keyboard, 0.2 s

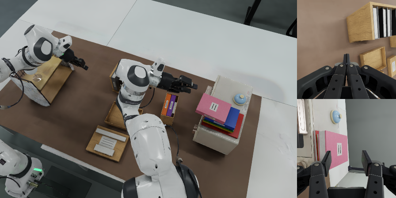R 195 817 525, 93 37 -7, 35 -91 -21, 54. L -364 988 780, 54 84 1, 75 -48 -46, 1. Camera 1189, 0 87 50, 100 0 0

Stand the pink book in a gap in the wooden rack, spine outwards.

R> d1 f36 s9 k4 q2 l8
